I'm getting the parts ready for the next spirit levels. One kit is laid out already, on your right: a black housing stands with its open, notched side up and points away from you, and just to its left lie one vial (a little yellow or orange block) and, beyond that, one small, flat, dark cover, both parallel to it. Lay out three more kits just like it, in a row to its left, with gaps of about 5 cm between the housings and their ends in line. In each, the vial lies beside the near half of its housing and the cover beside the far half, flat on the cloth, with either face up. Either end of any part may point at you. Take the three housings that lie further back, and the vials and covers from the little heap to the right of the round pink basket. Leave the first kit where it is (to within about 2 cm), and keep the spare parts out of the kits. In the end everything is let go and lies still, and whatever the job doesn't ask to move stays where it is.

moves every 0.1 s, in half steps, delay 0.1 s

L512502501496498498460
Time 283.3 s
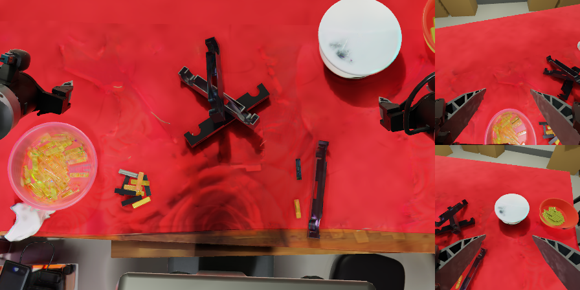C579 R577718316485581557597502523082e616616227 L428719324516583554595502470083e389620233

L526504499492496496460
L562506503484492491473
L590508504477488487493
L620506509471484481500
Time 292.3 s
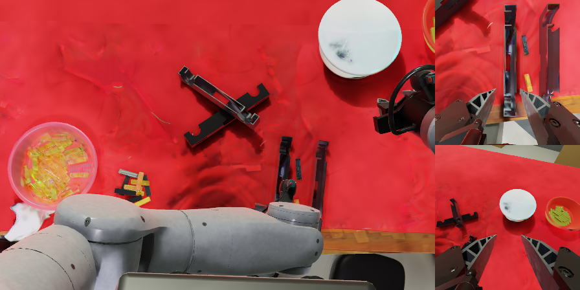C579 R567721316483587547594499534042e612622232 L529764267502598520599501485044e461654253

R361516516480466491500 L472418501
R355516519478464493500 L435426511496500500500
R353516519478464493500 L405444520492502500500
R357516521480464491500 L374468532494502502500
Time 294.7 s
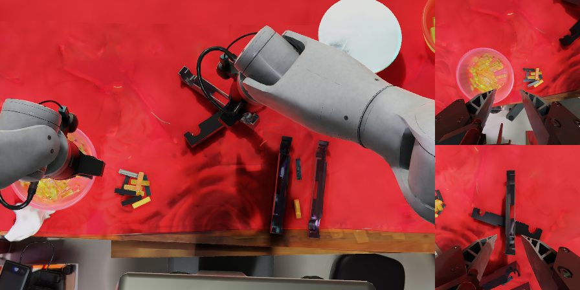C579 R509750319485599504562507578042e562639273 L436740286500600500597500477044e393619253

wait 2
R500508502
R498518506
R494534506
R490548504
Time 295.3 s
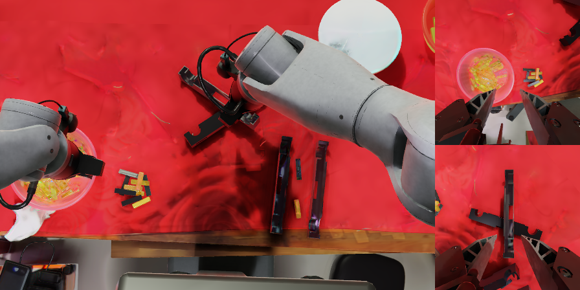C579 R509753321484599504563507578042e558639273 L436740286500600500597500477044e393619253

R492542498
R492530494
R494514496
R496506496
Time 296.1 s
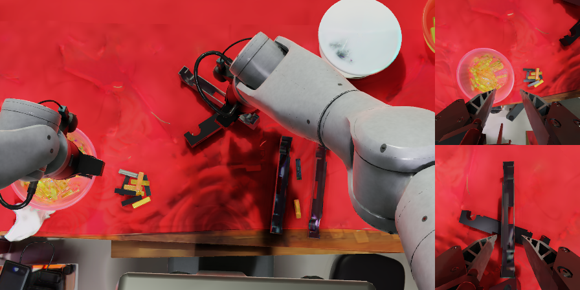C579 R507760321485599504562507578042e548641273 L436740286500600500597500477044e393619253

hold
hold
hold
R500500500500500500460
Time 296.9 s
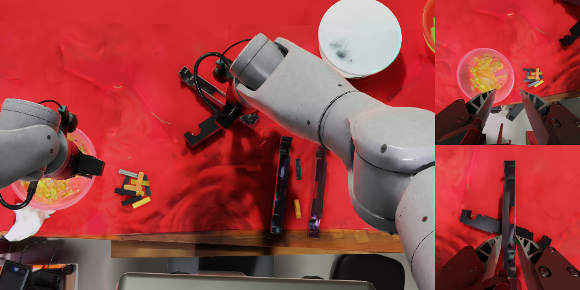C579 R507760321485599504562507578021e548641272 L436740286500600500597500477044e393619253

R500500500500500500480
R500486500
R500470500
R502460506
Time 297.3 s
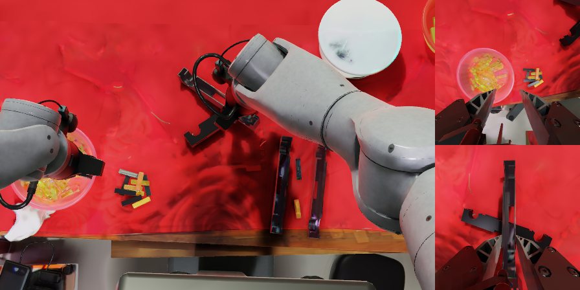C579 R507757320485599503562507578021e551640273 L436740286500600500597500477044e393619253

R504460506
R502476506
R502490504
R500496502
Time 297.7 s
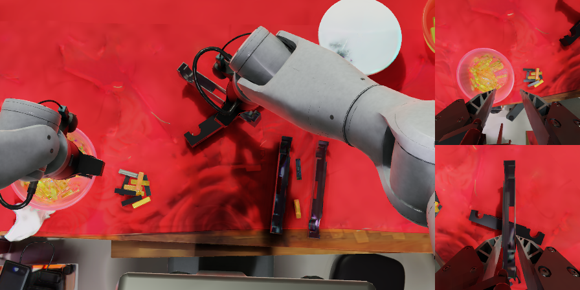C579 R507753320485599504562507578021e558639274 L436740286500600500597500477044e393619253

hold
hold
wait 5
R503502488502508500490
R503502476504516500490
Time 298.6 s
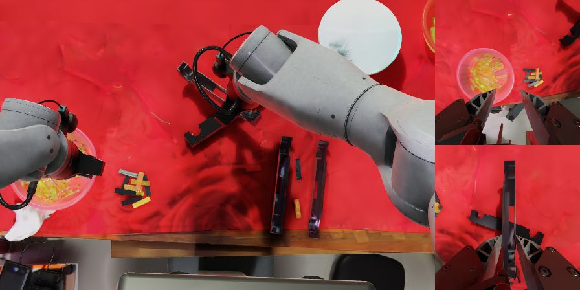C579 R507752321485599506564505577021e560641271 L436740286500600500597500477044e393619253

R505506438504536500490
R506508412506552500490
R505514380506562504490
R506516370508570504490
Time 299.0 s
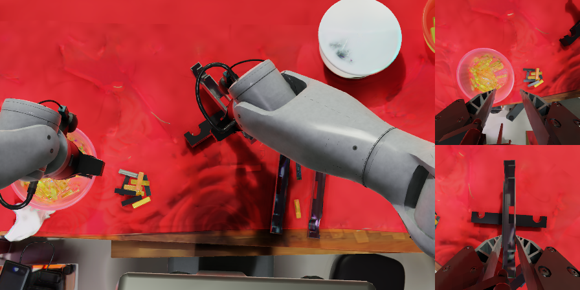C579 R509752309490598518586500551021e568648256 L436740286500600500597500477044e393619253

R508516362508572502490e520540367
R504516360506570504490e506528378
R504524378506560502490
R499520426500532502490e492508450 Le500500500
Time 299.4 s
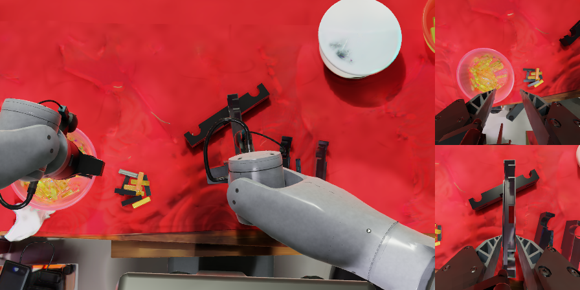C579 R512755286500596529600499503021e571655235 L436740286500600500597500477044e393619253

R495522434502530502490
R499512468504522500490e491504482 Le500500500
R494510466498506500490e500500500 Le500500500
R494500498e507498518 Le500500500
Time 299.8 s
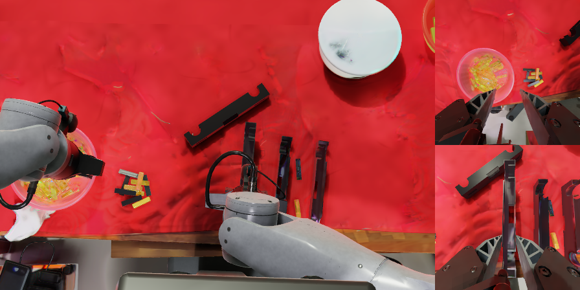C579 R511757278503596529599500489021e569656228 L436740286500600500597500477044e393619253

R500526496502504500490
R502526496e490502510 Le500500500
R498512492e497500514 Le500500500
R494500500e503498520 Le500500500
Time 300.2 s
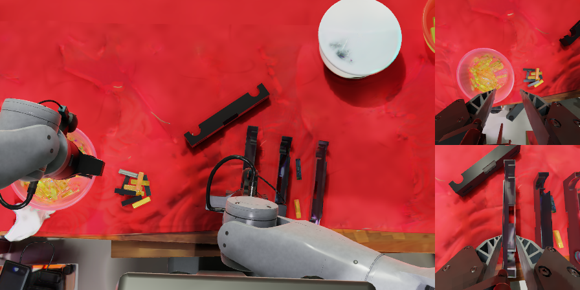C579 R511761277504596529599500487021e568656231 L436740286500600500597500477044e393619253

R500526496502502500490
R502534496
R498528492
R492510498
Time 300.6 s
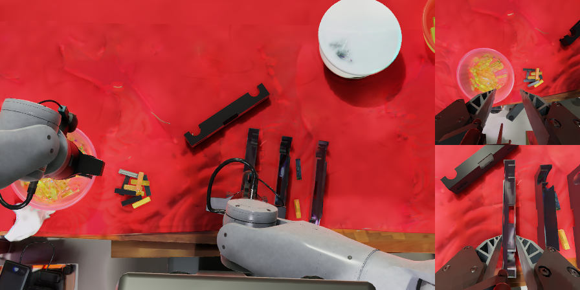C579 R512765277504595530599500486021e567656233 L436740286500600500597500477044e393619253

R496504498
R496500498
R496500498
R496500498
R496500498
R496500498
hold
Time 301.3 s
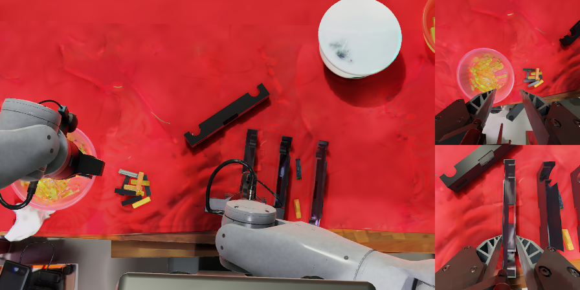C579 R511766277504595530599500486021e566656233 L436740286500600500597500477044e393619254

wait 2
R500500500500500500523 L514502507502506500500
R500500500500500500523 L530504511502512498500
R500486504500500500519 L571508525504524494500
R500472506 L598510539508534494500
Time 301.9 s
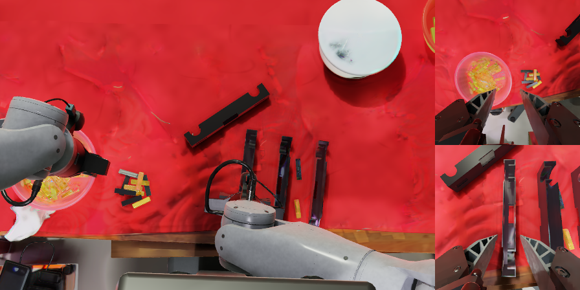C579 R511765277504595530599500486043e567656233 L441741289501600502595500468044e397622256

R509444514 L626512550510540492500
R519426521 L634514552508542490500
R555434527502496500500 L636514554510544490500
R587450526502492500500 L634512554510544492500
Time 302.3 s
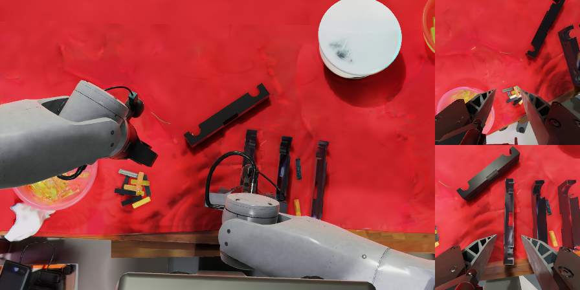C579 R513752279502595530599501488043e577652232 L466744300508599508581498441044e409629266

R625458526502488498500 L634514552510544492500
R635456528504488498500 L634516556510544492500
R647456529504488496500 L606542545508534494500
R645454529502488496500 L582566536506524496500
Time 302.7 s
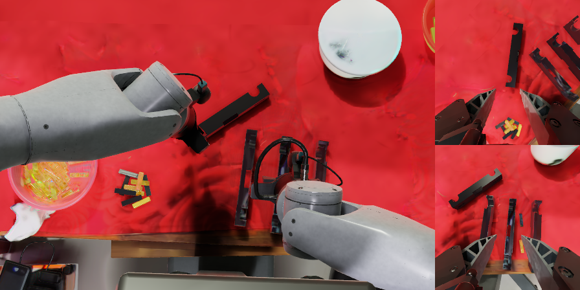C579 R536744283499595532600502497043e595641232 L491748310516598511561499420044e426634276

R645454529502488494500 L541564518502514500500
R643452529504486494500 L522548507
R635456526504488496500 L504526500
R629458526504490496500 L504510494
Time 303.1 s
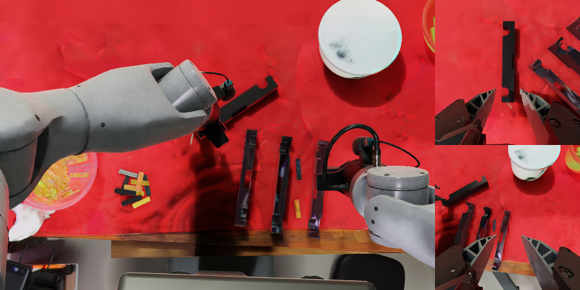C579 R561736288496594533600502507043e610625231 L496758313517598511556500417044e439638278

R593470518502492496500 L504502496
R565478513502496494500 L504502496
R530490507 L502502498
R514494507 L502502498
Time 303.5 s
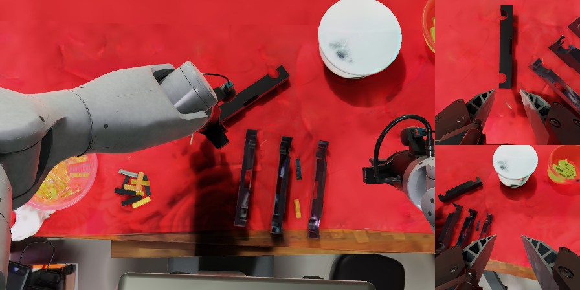C579 R574732290496594534599500511043e615616230 L496758313517598511556500417044e439638278

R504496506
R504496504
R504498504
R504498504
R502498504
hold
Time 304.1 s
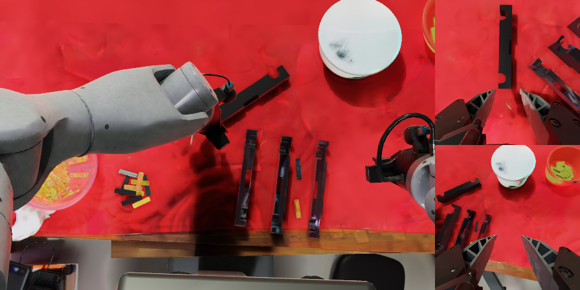C579 R574731291496594534599500511043e616615230 L496758313517598511556500417044e440639277

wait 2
L508502506506500494500
L513504513513500489500
L519512521519500483500
L525516531525500479500
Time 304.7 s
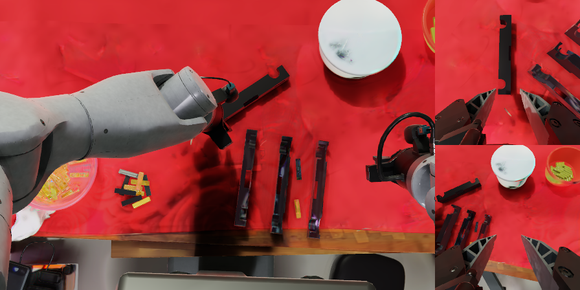C579 R574731291496594534599500511043e616615230 L500759316525595520555503417044e441640276

L521534525515500487500
L519548515504500494500
L515542513
L512534507
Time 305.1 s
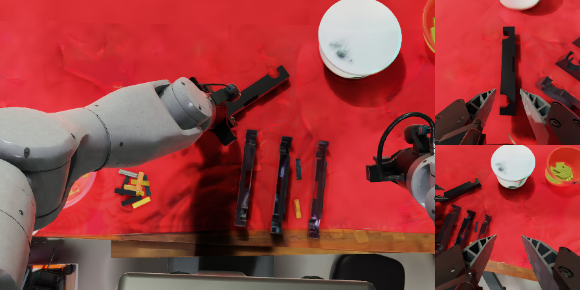C579 R574731291497594534599500511043e616615230 L505766320532591526555504417044e448644273

L504518504
L502504502
hold
hold
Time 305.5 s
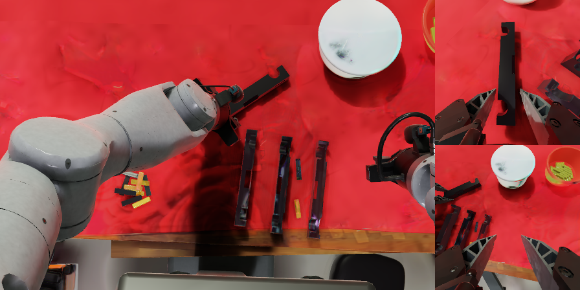C579 R574731291497594534599500511043e616615230 L505768321532591526555505417044e454645271

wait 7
L498500500500500500460
L500500500500500500460
L500500500500500500470
L500500500500500500472
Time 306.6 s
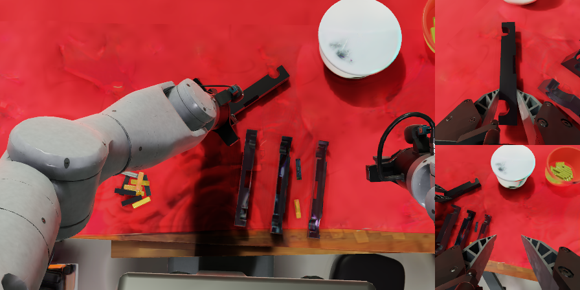C579 R574731291497594534599500511043e616615230 L505768321532591526555505417029e454645271

L500502500500500500472
L500502500500500500472
L502486500
L500470498
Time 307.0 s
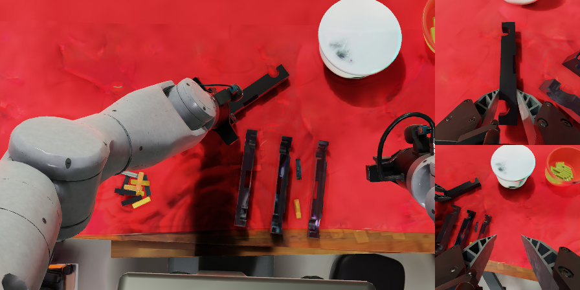C579 R574731291497594534599500511043e616615230 L505768320531591526555505417029e452644272

L500460502
L500460504
L502476502
L500492502
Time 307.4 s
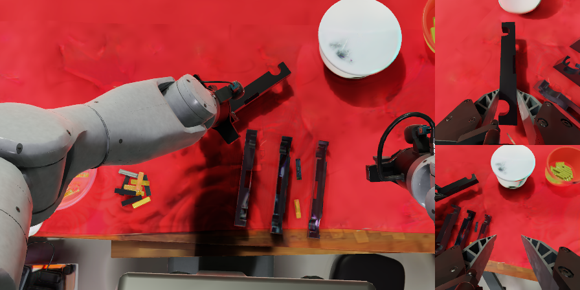C579 R574731291497594534599500511043e616615230 L505761320532591526555505417029e445642275

L498500502
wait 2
L502496496504506500490
L502494492508512500490
R486500499496494506500 L505490482516528499490
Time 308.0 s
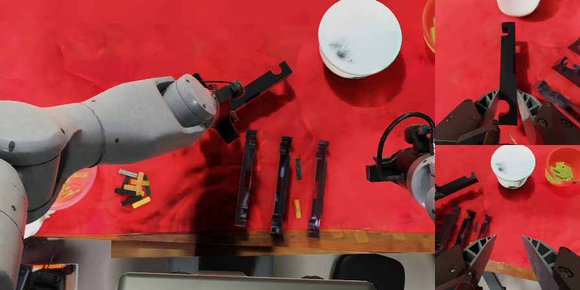C579 R574731291497594534599500511043e616615230 L506760320533590528552507415029e442641275

R474500501491488512500 L505484474524542497490
R444500505481472525500 L504482464530550497490
R415500510472460535500 L504480462534556498490
R399500519470454541500 L504478458534558500490
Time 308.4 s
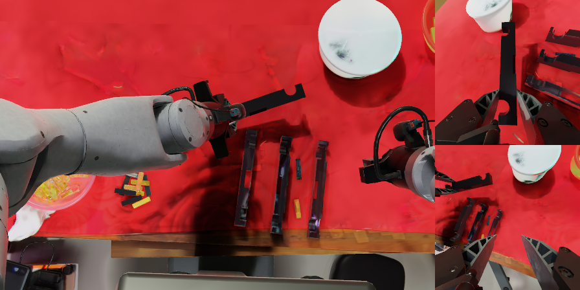C579 R563732289475595517594519528043e614618235 L508756314546583533520527406029e436639276

R389502519470452545500 L504478460534558500490
R385502521468452547500 L508478460534558498490
R383502523466450544500 L506478460534558498490
R389512519472456539500 L506478460532558499490
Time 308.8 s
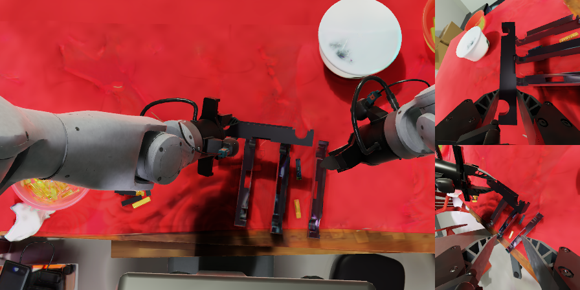C579 R542732290446582480567557547043e602627250 L510751306561573531482551416029e433635279

R391522513476462533500 L506478462534558500490
R422530500487476517500 L507478468532552497490e494488508
R448532496496490506500 L509480468526548497490e496490508
R476518491 L505486480518530499490
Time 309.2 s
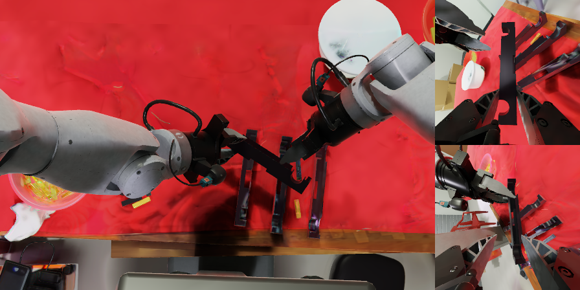C579 R527737291439570462549571551043e585635265 L512747299572566521455568442029e432633281

R490508492 L500492490512518501490
R496502496 L502496492504510500490
R498502496 L502498496
R498502496 L504500498
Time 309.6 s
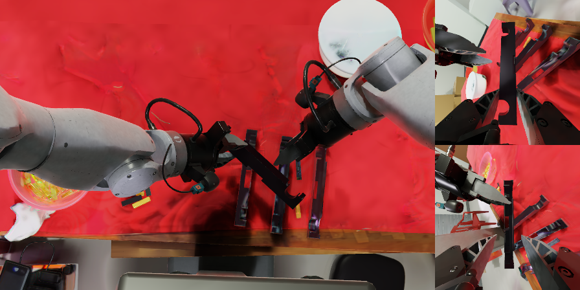C579 R526738291439569462549571550043e583636265 L511746298574565518450570449029e432631282

R498502496 L504500498
R498500496 L504500498
hold
hold
hold
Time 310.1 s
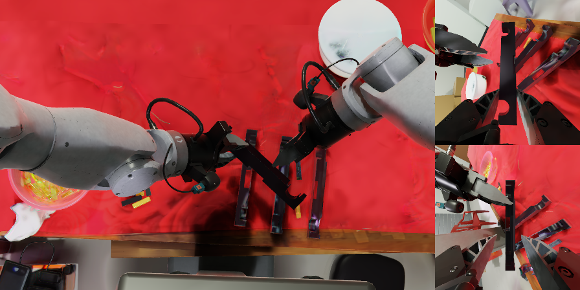C579 R526738290439569461548571551043e583636265 L512746298574565518450570449029e432631282

hold
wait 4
R494508498
R490514494
R477526485
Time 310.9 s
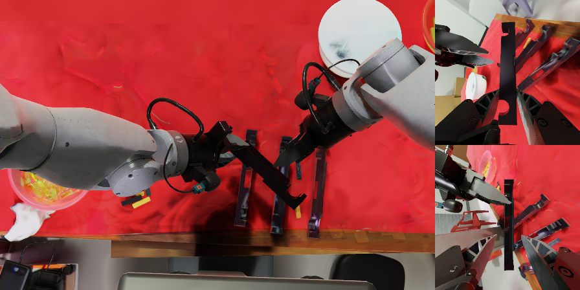C579 R526739290439570462549571551043e581637265 L512746298574565518450570449029e432631282

R469534481
R469528483
R475518487
R484508495
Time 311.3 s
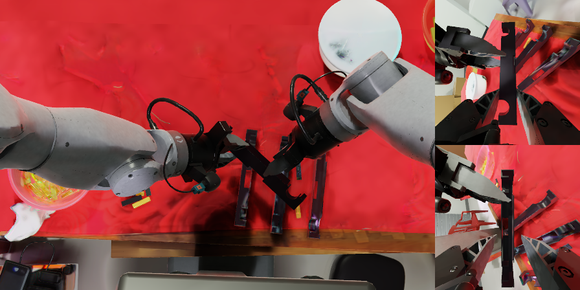C579 R521745287440570461549571551043e577640265 L512746298574565518450570449029e432631282

R492502500
R496498502
R496498502
R496498502
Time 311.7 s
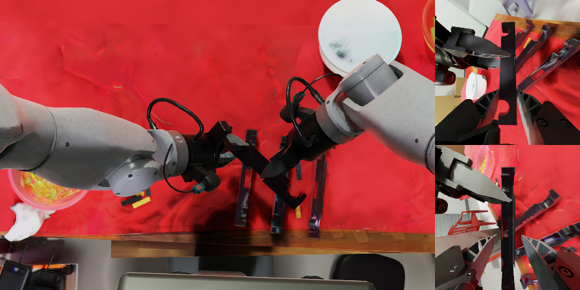C579 R520745286439569461549571551043e576641265 L512746298574565518450570449029e432631282

hold
R496498502
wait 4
R500500500500500502460
R500500500500500502460
R502502500500500500471
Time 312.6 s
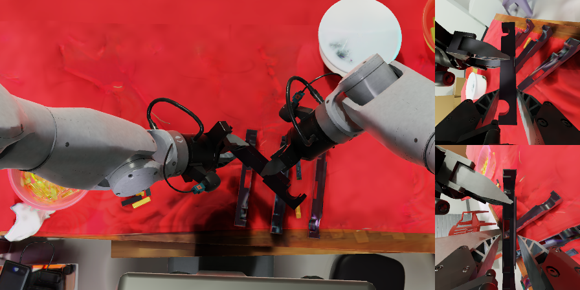C579 R520745287439569461548571551021e576641265 L512746298574565518450570449029e432631282

R500502500500500498479
R500500500500500500480
R502500500500500500480
hold
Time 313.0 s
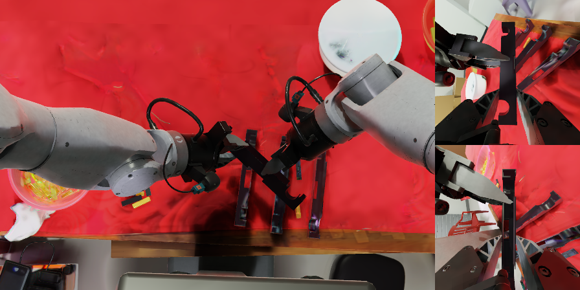C579 R520745287439569461548571551021e576641265 L512746298574565518450570449029e432632282

hold
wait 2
L500500500500500498525
L500500500500500498525
L498500500502500500520
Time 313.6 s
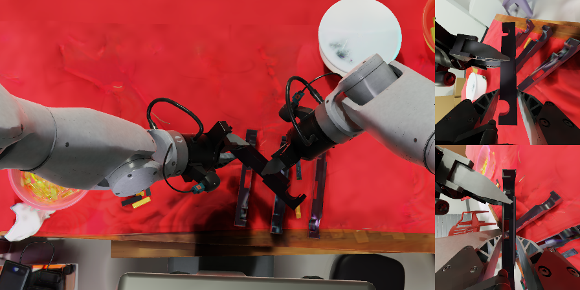C579 R520745287439569461548571551021e576641265 L512746298574565518451571449048e432632282

hold
hold
hold
hold
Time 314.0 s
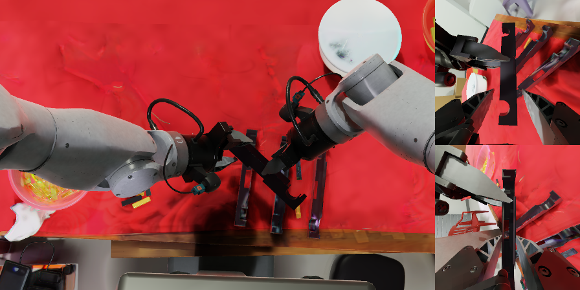C579 R520745287439569461549571551021e576641265 L512746298574565518450571450052e431631282

L486492497
L476482495
L452464490498496500500
L437450487496492500500
R494502500502506496490 L428466489488476503500
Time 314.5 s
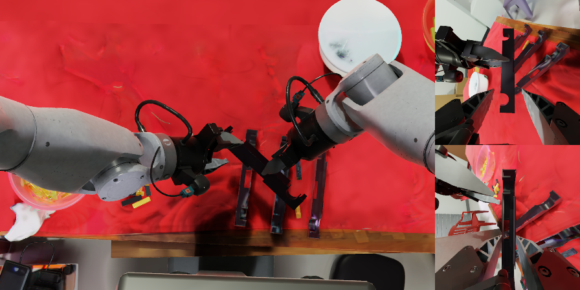C579 R520745287439569461549571551021e577641264 L504739295574565519452570448052e424627282

R488502499504510490490 L436484493482462505500
R472502495507526480490 L436496489474448505500
R460504494509538470490 L431500487470438505500
R449504486512544466490 L427502483466436504500
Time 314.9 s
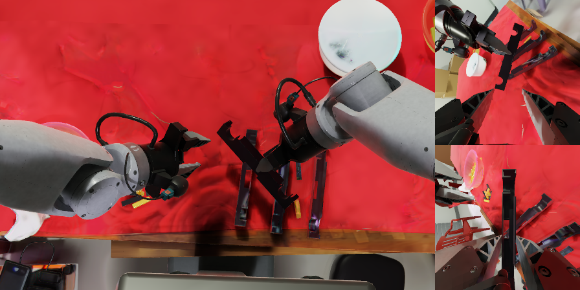C579 R516747288446581476568558545021e582642257 L489738295561572532473557423052e412622277

R441506485514550463490 L429502485466436504500
R433506481514556459490 L431502487468436505500
R425506479514560455490e430560415 L433502485468436505500e456496452
R417508478514564451490e397560427 L431502487468436507500e460496452
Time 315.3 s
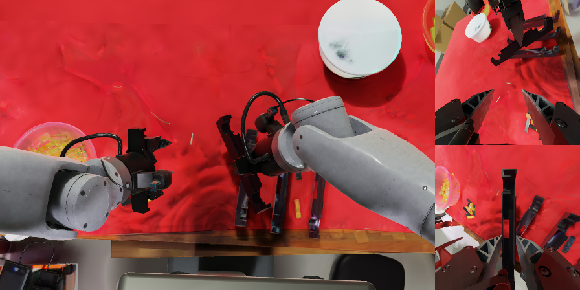C579 R509750289466594500591533525021e578650243 L474739292542583537512536407052e403620269

R415508476514566449490e367556442 L430500489468436507500
R415528474510558460490e356542463 L434500489470436505500
R417550472507544474490e356524487 L432500491470436505500
R451564484503522486490 L432502489468436507500
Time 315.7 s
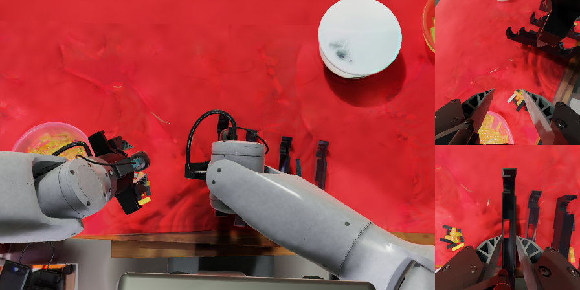C579 R498756287499598518599503489021e559657236 L460740289521593531554516417052e397619262

R470562489500508494490 L432500495470436507500
R492542500 L434500495470436505500
R492524500 L430502495470436507500
R494510502 L434502499472442507500
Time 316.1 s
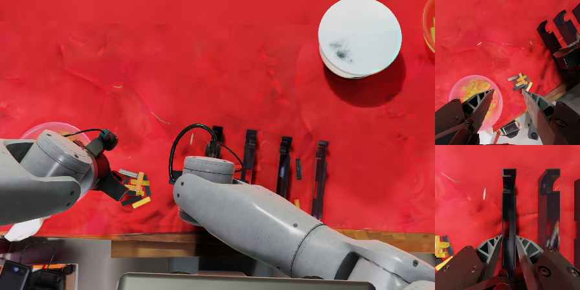C579 R495766286503598518599500486021e547657238 L446740287505599514586502449052e395617259

R496502502 L440502499476446505500
L456500502484462505500
L470500501490478504500
L490500500494490500500e498506492
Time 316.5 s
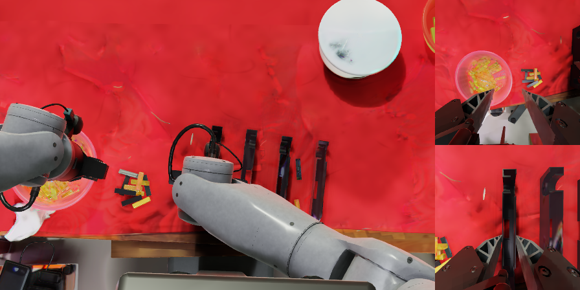C579 R495766286503598518599500486021e546657238 L437741286500600501597500475052e394616258

L494500500
hold
hold
hold
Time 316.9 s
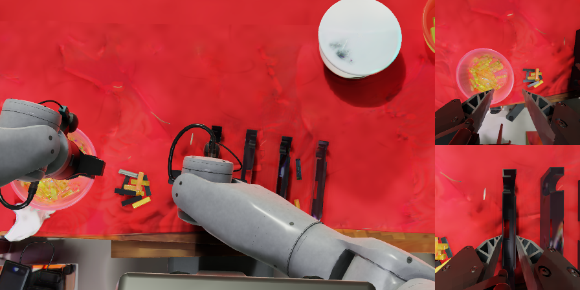C579 R494766286503598518599500486021e546657238 L436741287500600500597500477052e394617257

hold
R498500500500500500524 L500500500500500500467
R500500500500500500524 L500500500500500500467
R500500500500500500519 L500500500500500500479
hold
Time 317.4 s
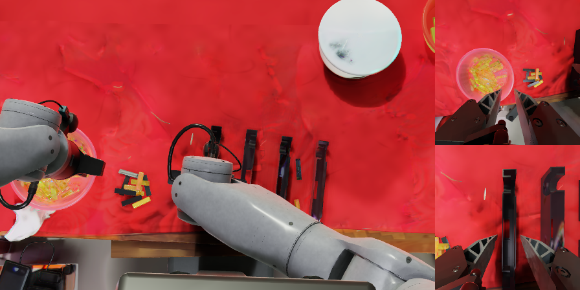C579 R494766286503598518599500486043e546657238 L436741287500600500597500477019e394617257

hold
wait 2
R500484498 L512504501
R500470498 L524508501
R510438494 L558518501
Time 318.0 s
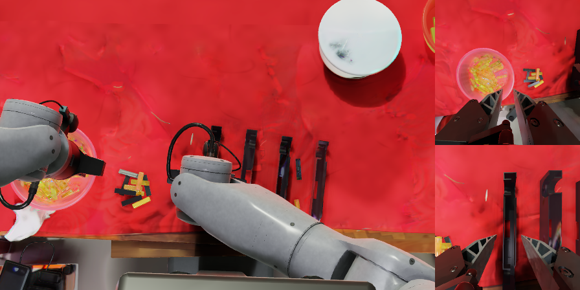C579 R494763286503598518599500486043e549657237 L438741287500600500597500477019e396619258

R522410493500498500500 L582528500
R558408497504494502500 L604544497500498498500
R590418500506492502500 L608554497
R628446504506492496500 L584568496
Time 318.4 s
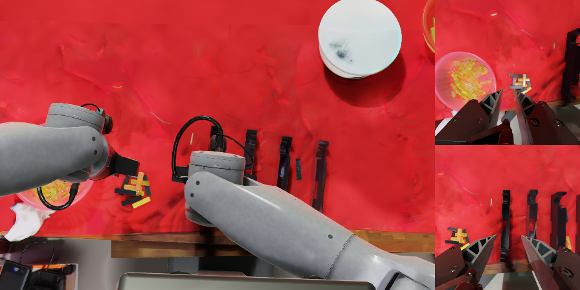C579 R503745286501598520599502490043e564656231 L454749287499600500598501479019e404628262

R638466506506490496500 L556578499
R646480507506490496500 L524562497
R648482507508490496500 L514542495
R650480507508488496500 L506520498
